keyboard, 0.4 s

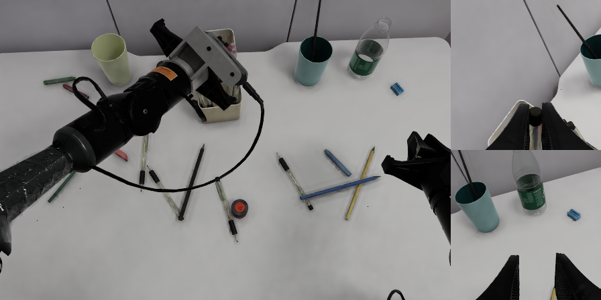R 311 608 272, 0 44 90, 98 19 -10, 21. L -10 566 421, 50 39 77, 68 38 -63, 8. Camera 838, 0 92 39, 100 0 0

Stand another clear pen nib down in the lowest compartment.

L> d9 w8 k3 q5 l8 x8
